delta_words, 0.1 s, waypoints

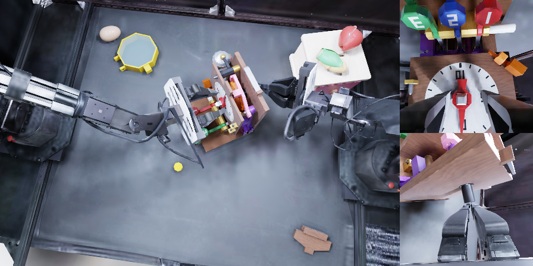R 148 577 251, -82 38 42, -8 -81 58, 0. L 34 583 214, 78 51 37, -40 -7 91, 37. Camera 718, -1 97 23, 100 1 0

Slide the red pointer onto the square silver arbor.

R right 0 tipaway 0 L down 1 near 5 cw 1 open 3
